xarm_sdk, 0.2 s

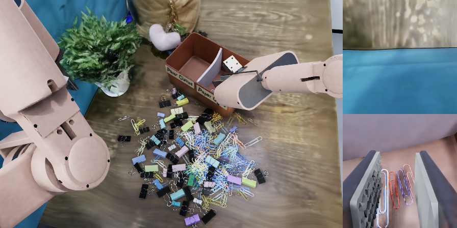R 619 122 54, 41 48 -78, 76 -65 0, 19. L 423 412 211, 0 -1 -100, -100 1 0, 82. Camera 267 121 592, 40 18 -90, 21 -97 -11
right.set_servo_cartesian([619.4, 122.2, 53.9, -180.0, -39.1, 49.5])
right.set_gripper_position(199)
left.set_servo_cartesian([422.7, 411.9, 211.4, 180.0, -0.4, -90.6])
left.set_gripper_position(847)

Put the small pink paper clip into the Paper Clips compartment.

right.set_servo_cartesian([612.8, 115.5, 75.3, -180.2, -39.4, 49.8])
right.set_gripper_position(207)
left.set_servo_cartesian([422.8, 411.8, 211.4, 180.0, -0.4, -90.6])
